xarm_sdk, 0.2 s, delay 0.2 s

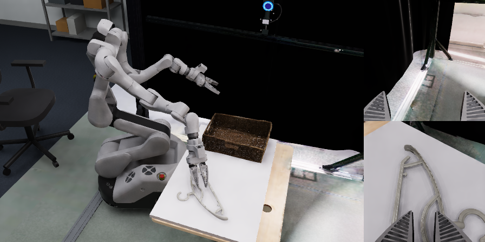R 384 -644 50, 18 -55 -82, -95 -32 1, 34. L 520 224 127, 86 0 -52, 0 -100 0, 118. Base. Camera 304 -1860 1272, -1 83 -56, 100 2 0
right.set_servo_cartesian([384.0, -643.8, 49.8, 179.3, -35.1, -70.9])
right.set_gripper_position(238)
left.set_servo_cartesian([520.3, 224.3, 126.8, 179.6, -58.8, 0.4])
left.set_gripper_position(838)
base.move(0.0, 0.0, 0.0)

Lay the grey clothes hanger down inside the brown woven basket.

right.set_servo_cartesian([386.4, -640.4, 45.7, 179.8, -34.6, -70.7])
right.set_gripper_position(244)
left.set_servo_cartesian([520.4, 224.3, 127.0, 179.7, -58.8, 0.4])
base.move(-0.1, 0.0, 0.0)
